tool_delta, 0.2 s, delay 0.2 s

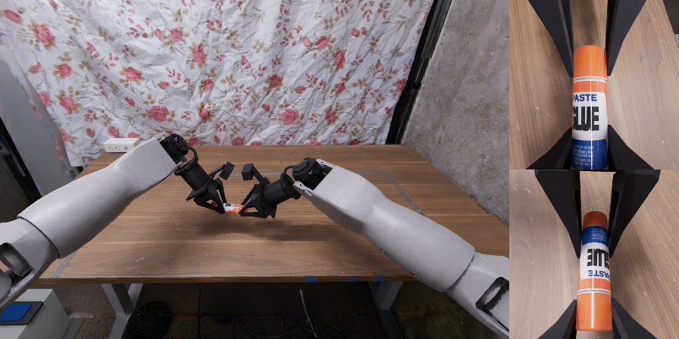R -29 456 537, -78 62 14, 18 0 98, 26. L -90 459 549, 57 81 -12, -20 -1 -98, 26. Base. Camera 549, 0 52 85, 100 0 0

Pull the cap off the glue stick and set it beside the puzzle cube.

R477498469501500499474 L508500506499500502474 B500500500
